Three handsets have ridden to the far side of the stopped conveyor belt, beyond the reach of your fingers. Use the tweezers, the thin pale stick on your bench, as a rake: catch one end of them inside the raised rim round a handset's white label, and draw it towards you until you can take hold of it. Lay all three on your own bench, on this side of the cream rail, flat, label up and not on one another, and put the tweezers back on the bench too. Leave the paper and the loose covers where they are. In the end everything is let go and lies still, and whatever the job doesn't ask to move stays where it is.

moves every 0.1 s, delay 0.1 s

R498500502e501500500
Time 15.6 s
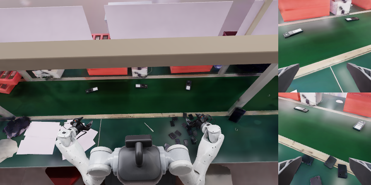C556 R599795388468557575591496542080e581784277 L399794382530556577594499465080e430788280

R491500508501498499500e503499501
R480501515502496498500e507497501
R470502520502494497500e510495502
R461505522502492496500e513494503
R453507522502491496500e515492503
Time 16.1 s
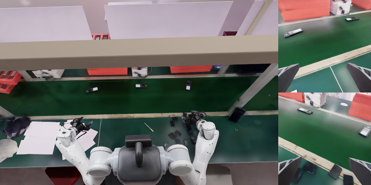C556 R587796397464556575587491548080e585783278 L399794382530556577594499465080e430788280

R445511519502491497500e517491503
R440516513501491498500e518490503
R437522504499491499500e518489503
R436526496498491499500e518488504
R438531487496492499500e518487504
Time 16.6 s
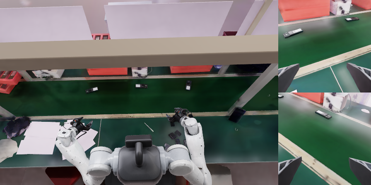C556 R555806402455556569579489560080e593778280 L399794382530556577594499465080e430788280

R443534478494494499500e518487503
R450536470493495499500e516487502
R458536464492496499500e515487502
R466534462492497499500e514487502
R474531463493497498500e512489502
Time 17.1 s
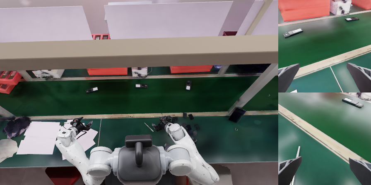C556 R530824387451564559574497567080e600773281 L399794382530556577594499465080e430788280

R482526467493498498500e509491501
R489519474495499499500e507493501
R494511484497499499500e504495500
R498504493e502498500
hold
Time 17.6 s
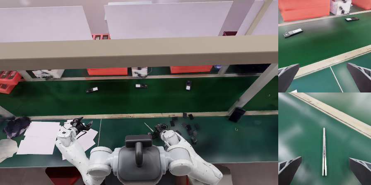C556 R524832376451570552573500568080e603769282 L399794382530556577594499465080e430788280

hold
hold
hold
R501501500500500500460
R501503500500500500460
R501504499500500500462
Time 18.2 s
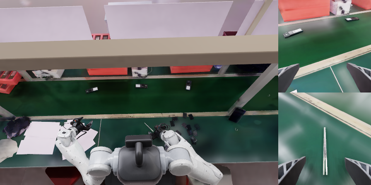C556 R525832376451569552573500568047e603769282 L399794382530556577594499465080e430788280

R500504499500500500481
R500504498500500500492
R501504498
R501504498
R501505498
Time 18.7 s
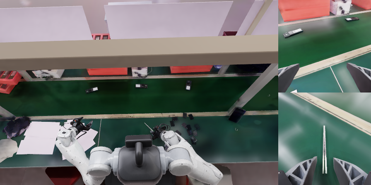C556 R525834376451569553573500568027e603769282 L399794382530556577594499465080e430788280

R500505498
R500505498
R500504499
R500504499
R499504499
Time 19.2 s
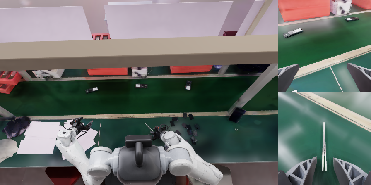C556 R526835375451569553573500568027e603769282 L399794382530556577594499465080e430788280

R499505499
R500500500
R500500500
hold
hold
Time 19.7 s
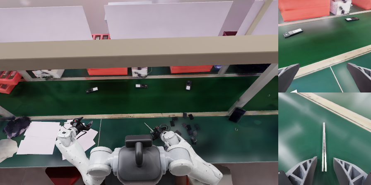C556 R525835375451569553573500568027e603770282 L399794382530556577594499465080e430788280

hold
R499501500501500501473
R499501500501500501473
R500501499500500500487
R500501499500500500495
